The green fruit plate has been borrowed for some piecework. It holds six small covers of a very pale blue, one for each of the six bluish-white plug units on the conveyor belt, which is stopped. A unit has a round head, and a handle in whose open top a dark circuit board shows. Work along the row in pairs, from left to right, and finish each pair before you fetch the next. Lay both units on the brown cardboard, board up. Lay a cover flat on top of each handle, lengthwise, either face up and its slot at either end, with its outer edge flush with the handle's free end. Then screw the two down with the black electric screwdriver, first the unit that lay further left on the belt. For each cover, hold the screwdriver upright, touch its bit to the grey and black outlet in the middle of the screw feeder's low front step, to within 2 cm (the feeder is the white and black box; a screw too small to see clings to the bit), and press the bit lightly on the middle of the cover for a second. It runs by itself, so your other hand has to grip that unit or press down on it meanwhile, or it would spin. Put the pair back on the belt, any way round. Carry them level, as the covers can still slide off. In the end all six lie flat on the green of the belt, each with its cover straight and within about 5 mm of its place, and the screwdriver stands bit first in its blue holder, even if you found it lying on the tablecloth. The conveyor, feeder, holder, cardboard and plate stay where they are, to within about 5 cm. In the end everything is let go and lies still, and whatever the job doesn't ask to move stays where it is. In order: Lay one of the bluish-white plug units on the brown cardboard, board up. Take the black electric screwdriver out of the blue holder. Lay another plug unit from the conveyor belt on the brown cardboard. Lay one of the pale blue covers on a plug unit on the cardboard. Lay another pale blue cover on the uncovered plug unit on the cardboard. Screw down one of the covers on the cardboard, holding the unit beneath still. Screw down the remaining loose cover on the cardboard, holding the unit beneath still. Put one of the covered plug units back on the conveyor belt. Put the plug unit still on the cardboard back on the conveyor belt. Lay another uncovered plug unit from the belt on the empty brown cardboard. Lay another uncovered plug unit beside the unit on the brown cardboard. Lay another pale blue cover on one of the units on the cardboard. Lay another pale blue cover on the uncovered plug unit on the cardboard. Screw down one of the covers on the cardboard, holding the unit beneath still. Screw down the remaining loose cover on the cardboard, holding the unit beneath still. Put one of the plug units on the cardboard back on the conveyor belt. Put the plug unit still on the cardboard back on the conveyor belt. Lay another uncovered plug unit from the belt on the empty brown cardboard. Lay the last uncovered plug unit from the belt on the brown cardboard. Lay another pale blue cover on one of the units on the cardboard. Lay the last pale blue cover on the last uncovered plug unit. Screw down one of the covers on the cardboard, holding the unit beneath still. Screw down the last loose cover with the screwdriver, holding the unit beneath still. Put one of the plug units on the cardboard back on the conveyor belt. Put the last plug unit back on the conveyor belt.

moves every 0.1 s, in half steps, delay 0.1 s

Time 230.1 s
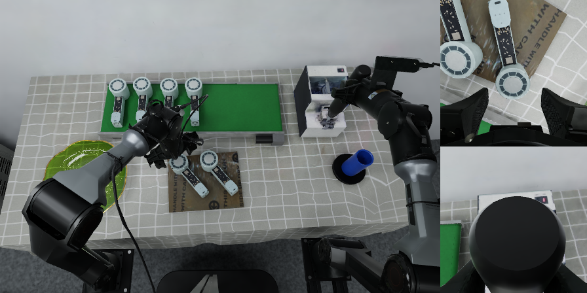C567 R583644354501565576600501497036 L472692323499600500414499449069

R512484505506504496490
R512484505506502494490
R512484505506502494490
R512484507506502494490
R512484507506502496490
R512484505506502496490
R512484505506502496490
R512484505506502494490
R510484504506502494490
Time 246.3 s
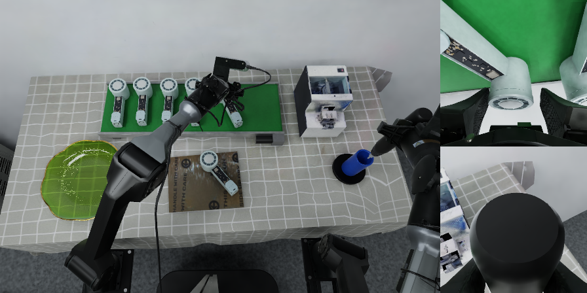C567 R606639323532564570591500459036 L506692384511581557402499521066

R504480504506502496490 L500496500
R504480504506502496490 L502496500
R504480504506500496490 L502496502
R504480504506500496490 L500496502
R506498508506502496490 L500468500
R509516516506502496490 L500442500
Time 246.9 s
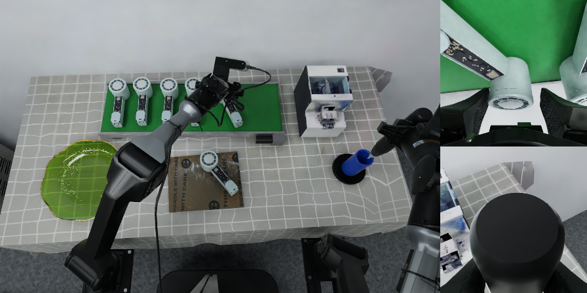C567 R606639323532564570591500459036 L506692384511581557402499521066

R509538516508502496490 L471428475
R507552512506500496490 L442424449500504500500
R506554508506500496490 L412450422
R504548506506500496490 L396476409
R504536504508500496490 L388494403502504500500
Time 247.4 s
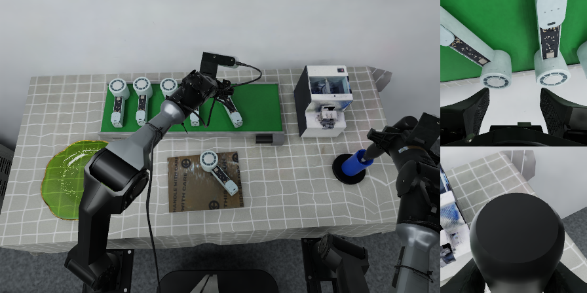C567 R606651325532564570591500459036 L495680375511581557402498522066

R504526504510500496490 L389496401
R504522504510500494490 L387492401
R502520504510500494490 L388490403
R502518504508500494490 L388492403502498498500
R502516504508500494490 L386494403502496498500
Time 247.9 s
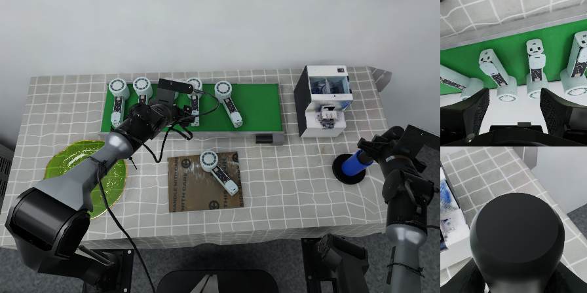C567 R606662324531564570591501459036 L470678353511581558403498522066

R504512504508500496490 L387494401502492500500
R502510504506500496490 L387494401502490500500
R502500504506500496490 L388494403502488500500
R502496504 L390494405500484498500
R502494504 L412498422498486500500
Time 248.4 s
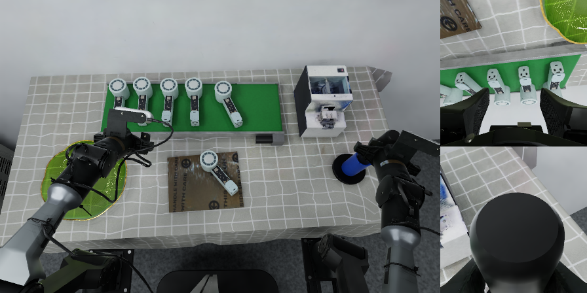C567 R606666324532562571591501458036 L444675332507579561401498514066

R502494504 L433502433496488500500
R502494504 L464506458496494500500
R500494504 L487506477
R500494504 L498506490
R500494504 L502506492
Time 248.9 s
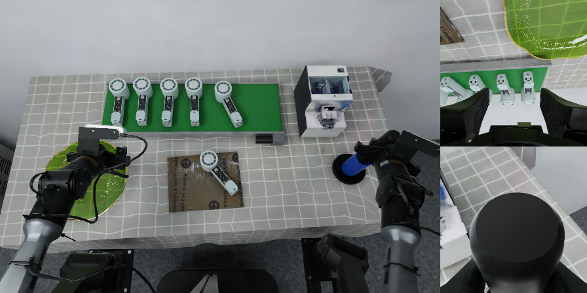C567 R607666324533562571591501458036 L433674323502578562400497507066

R502494504 L504508494
R502494504 L504508494
R502494504 L504508494
R502494504 L504508494
R502494502 L504508494
R502494502 L504508494
R500494504 L504506494
R500494504 L502506496
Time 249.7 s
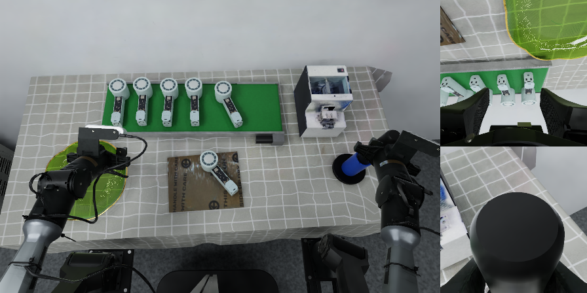C567 R606666324533562571591501458036 L433674322503579562400498507066

R502494502 L502504498
R502494502
R502494502
R500494504
R500494504
R502494502
R502494502
R502494502
R500494502
R500494504
R502494502
R502494502
R502494502
R500498502500498498537
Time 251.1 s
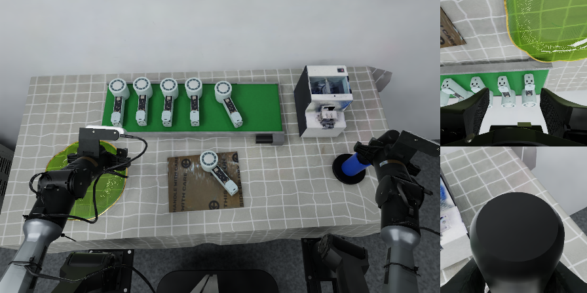C567 R606666324533562571591501458036 L433675322503579561400498507066

R500502500500498498537
R498508498498498500530
R496516494494500502510
R498516492492500504500
R498516492494502504500
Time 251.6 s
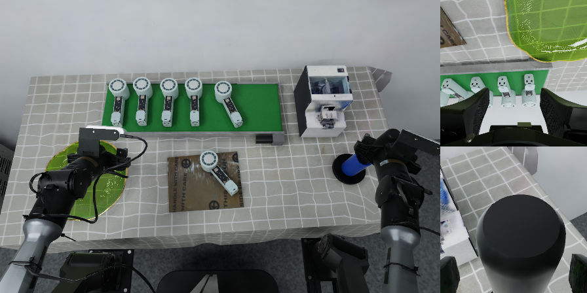C567 R607665325533560573591500459072 L433675322503579561400498507066

R487512471494500502500
R478510451494502504500
R469506430494500504500
R464506422492500504500
R445510429490490504500
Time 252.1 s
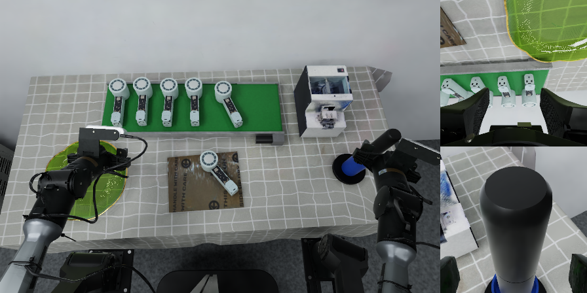C567 R604663319533559573591500458072 L433675322503579561400498507066

R429514439488482505500
R402524459484460505500
R383530474482446505500
R368536490478434501500
R364538498478430499500
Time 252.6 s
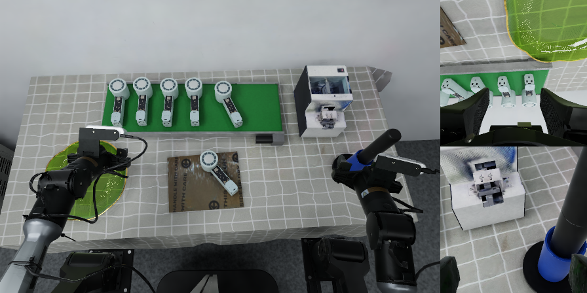C567 R584663311511562577599501485072 L433675322503579561400498507066

R363538508476432497500
R363538514476432493500
R355534521478436491500
R351530523480440491500
R351530525482448491500
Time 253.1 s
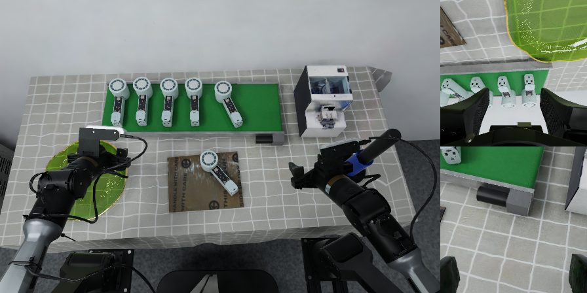C567 R554670314477573564594501534072 L433675322503579561400498507066

R353532525482454489500
R353532523482460489500
R353534523483466487500
R355536523483470485500
R357534523485474485500
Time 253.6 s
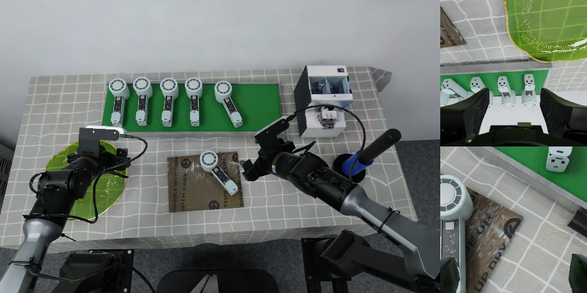C567 R523677321466582545579500561072 L433675322503579561400498507066

R369546520485480485500
R385560515483484483500
R424566508485490483500
R454564502487494485500
R482544497491496488500
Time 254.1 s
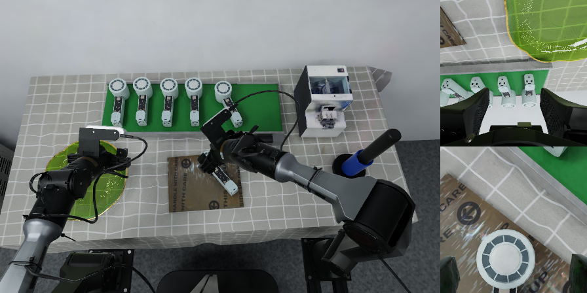C567 R497686326466588534571500570072 L433675322503579561400498507066

R496524494494498492500
R502510492496498494500
R506506492496500494500
R506506492496500494500
R506508492496500494500
R506508492496500494500
R508508492496500494500
R508508492496500494500
R508508492496500494500
R508508492496500494500
R508508492496500494500
R508508494496500494500
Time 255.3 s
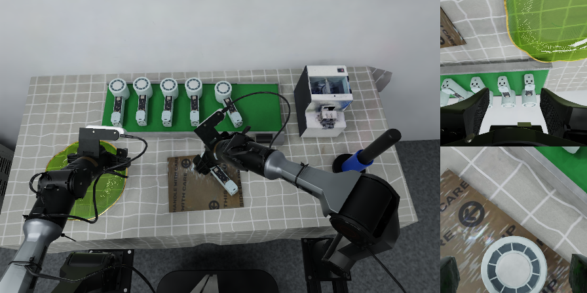C567 R495690326468589532570500571072 L433675322503579561400498507066

R506506496
R502504498
hold
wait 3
R500522500
R500542500
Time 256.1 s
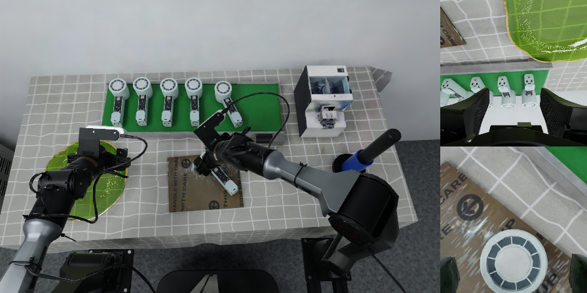C567 R496691326470590530570500571072 L433675322503579561400498507066

R500556500
R498560500
R498546502
R498532502
R498518502
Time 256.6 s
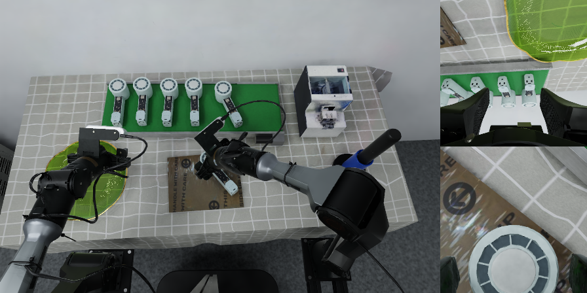C567 R496701326471591530570499571072 L433675322503579561400498507066

R498508502
R500502500502500502467
R500498500502500502467
R500500500502500502481
R502500500500500502488
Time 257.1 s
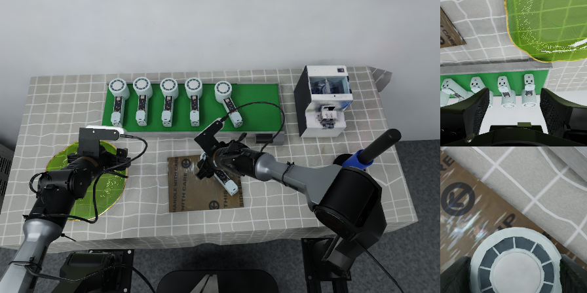C567 R495702326471591530570499571051 L433675322503579561400498507066

R502500500500500502488
R500500500500500502488
R502486500
R502472500
R506438502
R510404504
R515378519504502504490
R523370529504504506490
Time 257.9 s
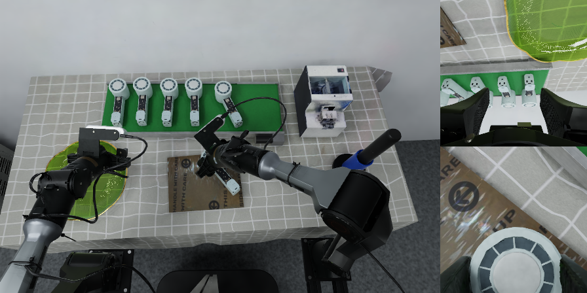C567 R496694325472592529570499571051 L433675322503579561400498507066

R541396558504512504490
R556422579504518504490
R568452595502522502490
R571470603502524502490
R569482607502522502490
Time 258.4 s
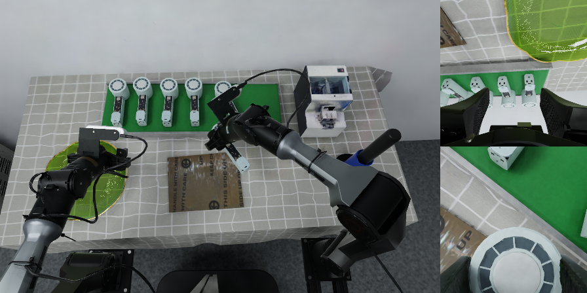C567 R506678339474591533578499563051 L433675322503579561400498507066

R569492607502522502490
R569492607502520502490
R567488607504520502490
R567486607504518502490
R569486607504516502490
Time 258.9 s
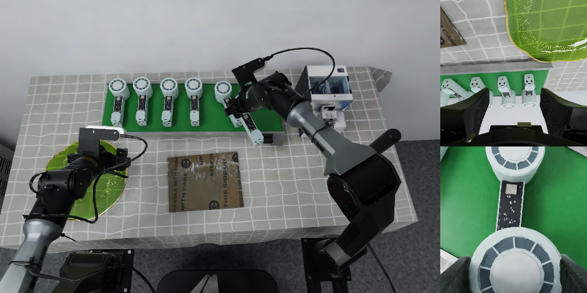C567 R520678362480591536587499550051 L433675322503579561400498507066

R561498597502514502490
R554508589502512502490
R537522568502508502490
R524532551504504502490
R510538535
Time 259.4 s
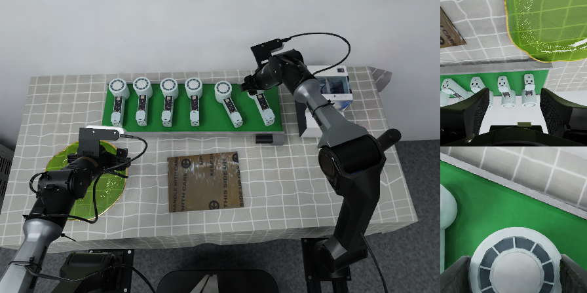C567 R532683379484592537591499541051 L433675322503579561400498507066

R500538532506500504490
R499530526508500504490
R499524518506500504490
R501516512506502504490
R502510510506502504490
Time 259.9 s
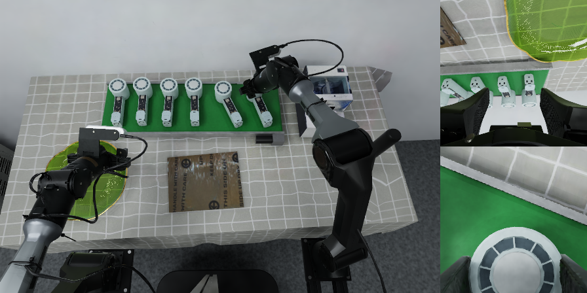C567 R531692382484592537591499541051 L433675322503579561400498507066

R502502510506500504490
R504500508
R504500504
R504500504
R504500504504502502522
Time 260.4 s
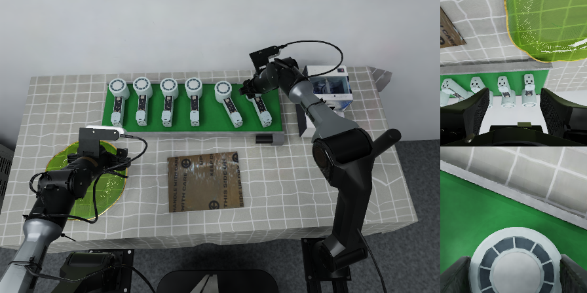C567 R531693383483591538591500541051 L433675322503579561400498507066

R504500504504502502522
R504498504502502502514
R504496504
R504472500
R504448496
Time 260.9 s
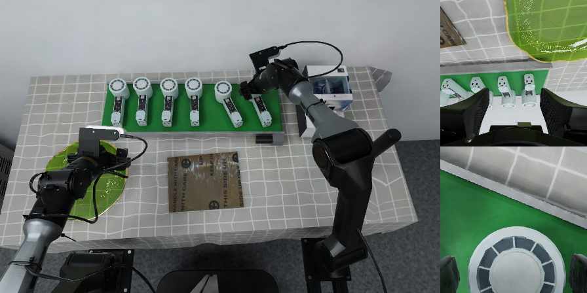C567 R531693383483591538591500541072 L433675322503579561400498507066

R515414477504500502500
R524386457506500504500
R548396426512498505500
R569424399514494507500
R581448386514494507500
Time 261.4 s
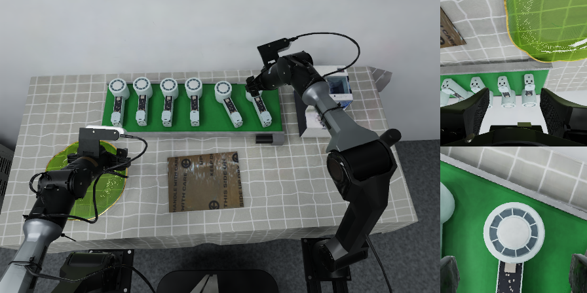C567 R536677375482590541591499542072 L433675322503579561400498507066

R583454388518494509500
R579452394520496509500
R575454397520496507500
R560460417518498507500
R547468432516498505500
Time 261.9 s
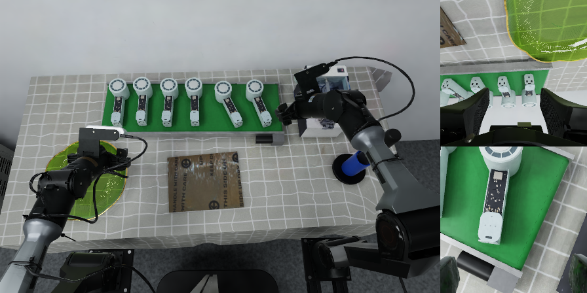C567 R552669351476585547589500545072 L433675322503579561400498507066

R528480463510500504500
R513488485506500502500
R506494496
R504496496
R504496496
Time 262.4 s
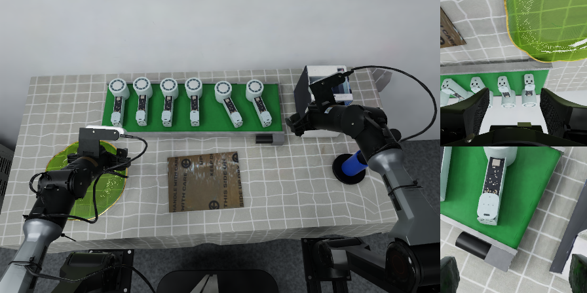C567 R556666345474582550589500546072 L433675322503579561400498507066

R502496496
R502496496
R502496496
R502496496
R504496496
R502496498
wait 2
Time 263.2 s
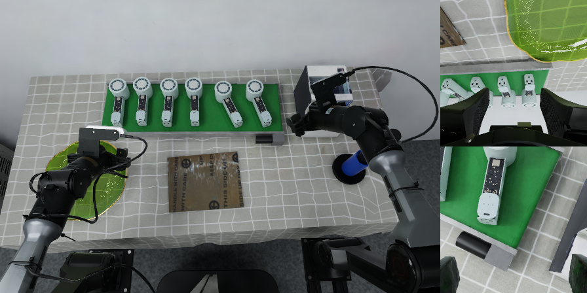C567 R557665345474582551589500546072 L433675322503579561400498507067

hold
hold
hold
hold
hold
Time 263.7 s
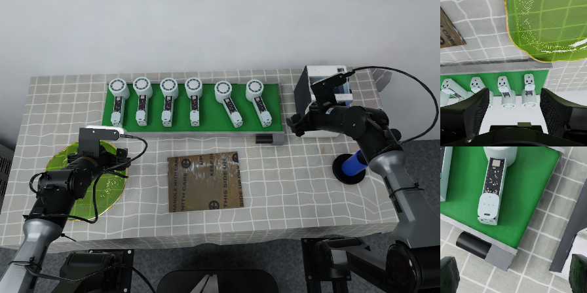C567 R557665344474582551589500546072 L433675322503579561400498507067

hold
hold
hold
hold
hold
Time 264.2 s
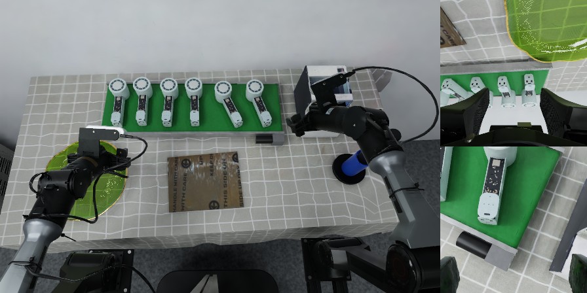C567 R557665344474582551589500546072 L433675322503579561400498507067

done
